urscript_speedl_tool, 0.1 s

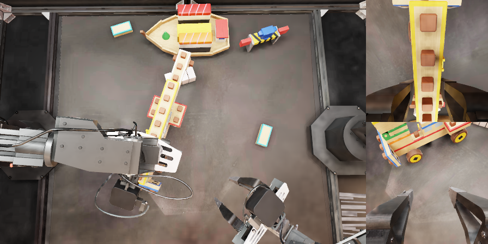R 96 523 -88, -64 66 40, 63 14 76, 50. L -73 541 19, 0 100 8, -95 -2 31, 31. Camera 697, 0 99 13, 100 0 0

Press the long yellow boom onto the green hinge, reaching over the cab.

speedl(in_tool([0.015, 0.057, 0.016, 0.31, -0.41, 0.43]), a=5) # right
rq_move(35) # right
speedl(in_tool([0.142, 0.004, -0.005, 0.00, 0.00, 0.00]), a=5) # left
rq_move(255) # left
